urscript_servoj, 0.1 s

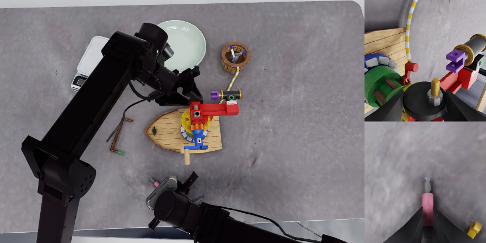R joints 67 106 49 6 13 14, 199 69 14, 42 48 -77, 75 -66 0, 10. L joints -24 139 134 -73 45 -28, 411 -16 135, -19 -71 -68, 5 -69 72, 40. Camera 148 13 748, 32 0 -95, 0 -100 0
servoj([1.1732, 1.8539, 0.8541, 0.1084, 0.2275, 0.2357]) # right
rq_move(226) # right
servoj([-0.4266, 2.4198, 2.3407, -1.2756, 0.7866, -0.4823]) # left
rq_move(140) # left

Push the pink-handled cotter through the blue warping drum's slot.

servoj([1.1759, 1.8203, 0.8538, 0.0726, 0.2296, 0.2387]) # right
rq_move(255) # right
rq_move(255) # left
